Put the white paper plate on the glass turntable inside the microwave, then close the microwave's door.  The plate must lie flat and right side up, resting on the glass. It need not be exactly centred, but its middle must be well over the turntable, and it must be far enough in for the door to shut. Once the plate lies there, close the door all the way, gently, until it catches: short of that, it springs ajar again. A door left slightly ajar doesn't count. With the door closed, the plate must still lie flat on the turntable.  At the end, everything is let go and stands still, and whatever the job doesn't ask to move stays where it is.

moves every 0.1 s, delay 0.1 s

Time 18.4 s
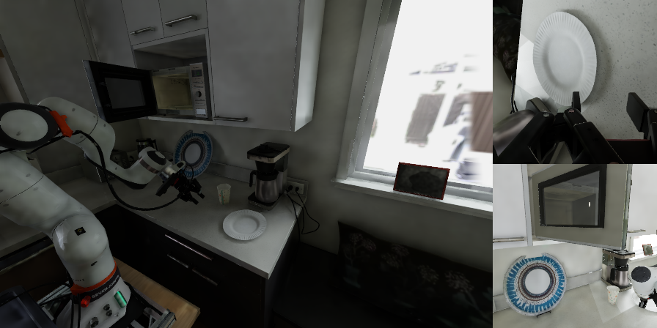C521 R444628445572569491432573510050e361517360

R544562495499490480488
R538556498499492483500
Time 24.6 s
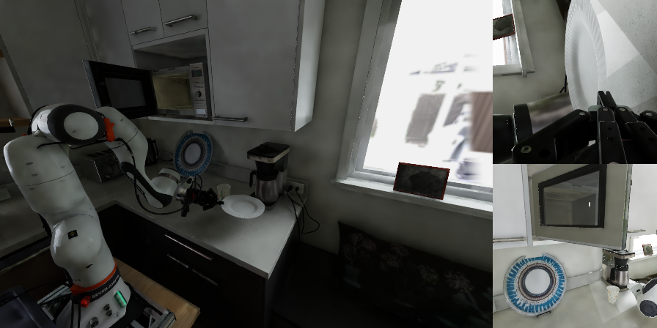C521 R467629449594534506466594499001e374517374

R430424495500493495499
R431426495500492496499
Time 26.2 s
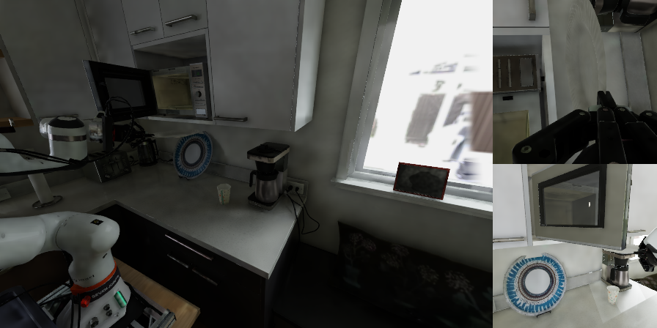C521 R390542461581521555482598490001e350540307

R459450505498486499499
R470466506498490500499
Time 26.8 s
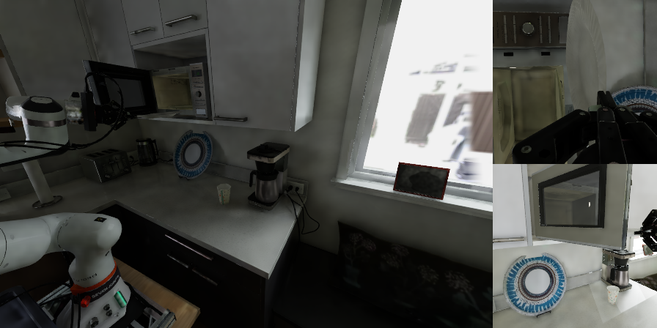C521 R376522461571517569487599489001e357541304

R499507505497501502499
R499507505497501501499
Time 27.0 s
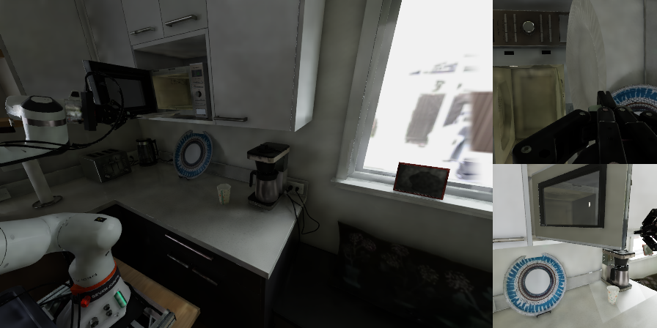C521 R376522461570517569487599489001e357541304

R499507505497501501499
R499506504
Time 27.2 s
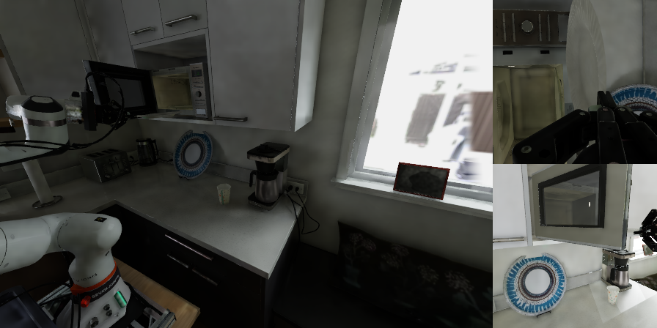C521 R376523462570518569487598488001e357541304

R499504503
hold
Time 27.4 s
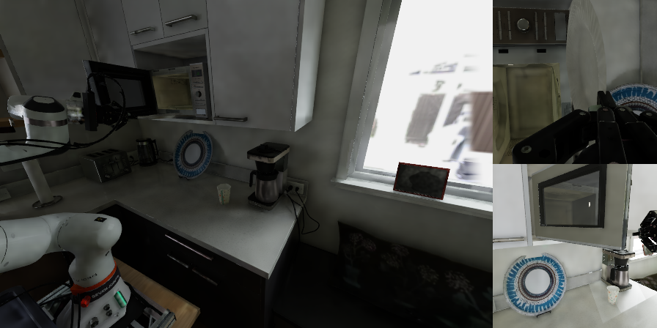C521 R376524463570519569486598487001e357540305

hold
R501499497
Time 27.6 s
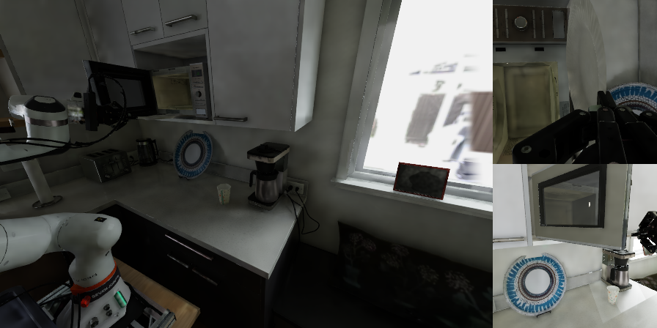C521 R375524463570520569486598486001e357539305

R502499497
R502499497
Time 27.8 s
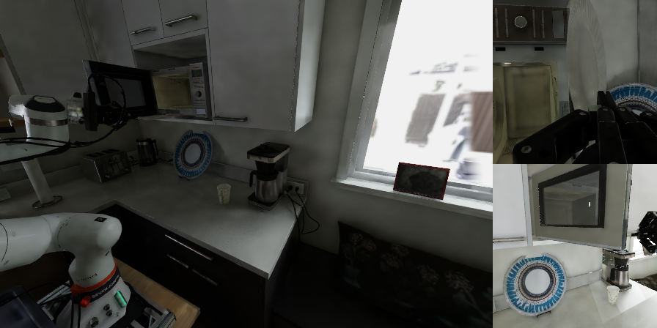C521 R375524463570520569486598486001e357539306

R502499498
R502499498
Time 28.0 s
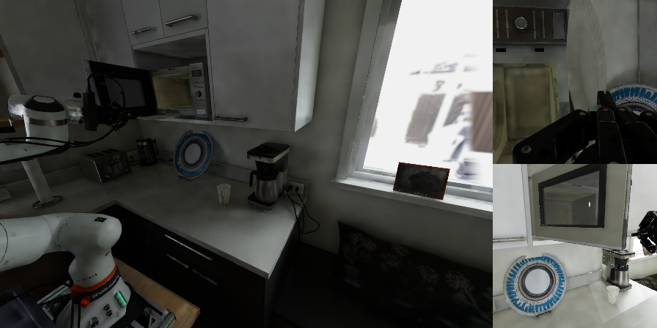C521 R375524463570520568486598486001e357539306

R502499498
R501499498
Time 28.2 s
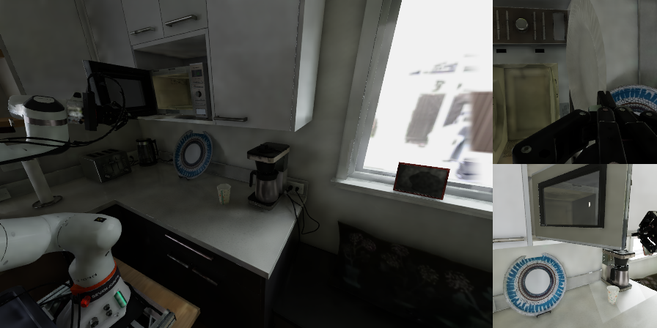C521 R375524463571520568486598486001e357539306

hold
hold
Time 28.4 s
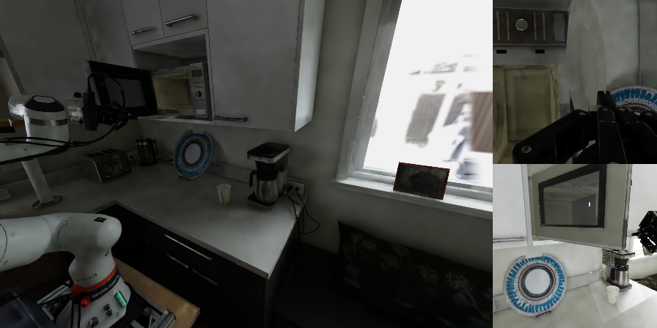C521 R376524463571520568486598486001e356539306

hold
hold
hold
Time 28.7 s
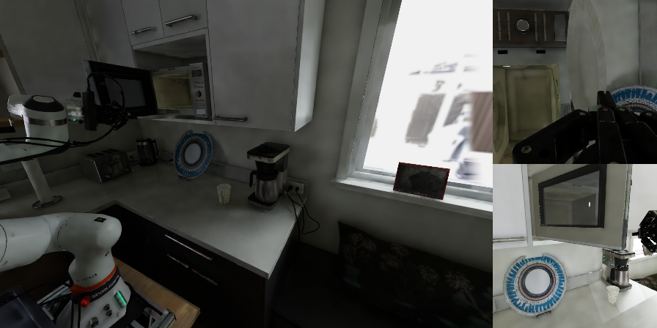C521 R375524463571520568486598486001e356540305

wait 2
R500497505500496500499
R500492510500493500499
R499478524500483501499
R498466537500474501499
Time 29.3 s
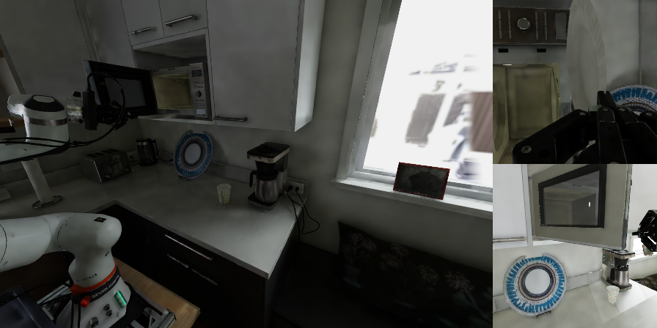C521 R375523463569520569487598486001e357539305

R497456548500467501499
R496452556499464501499
